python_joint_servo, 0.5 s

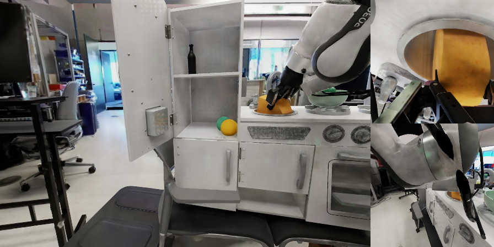R joints -19 38 6 -103 -37 180 11, 779 -137 31, 61 -10 -78, -9 97 -20, 48. Camera 230 390 130, 93 -29 -23, -30 -95 -4
arm.servo_j([-0.340, 0.670, 0.097, -1.789, -0.650, 3.140, 0.193])
arm.gripper.move(0.048)

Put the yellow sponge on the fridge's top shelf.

arm.servo_j([-0.434, 0.673, 0.251, -1.712, -0.603, 2.893, 0.083])
arm.gripper.move(0.007)
